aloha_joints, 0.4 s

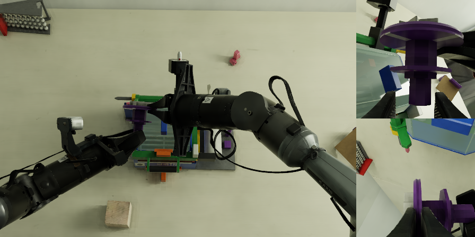R joints 36 93 -65 52 31 81, 311 22 218, 32 72 -62, -91 6 -40, 6. L joints -27 83 -19 38 -51 -73, 267 66 184, 59 -77 -24, -36 -51 78, 33. Camera 3 2 849, 42 -3 -91, 0 -100 4
[-0.473, 1.454, -0.336, 0.660, -0.884, -1.278, 0.33, 0.632, 1.618, -1.140, 0.910, 0.544, 1.406, 0.06]

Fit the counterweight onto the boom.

[-0.482, 1.476, -0.356, 0.638, -0.900, -1.257, 0.24, 0.632, 1.618, -1.140, 0.910, 0.544, 1.406, 0.00]
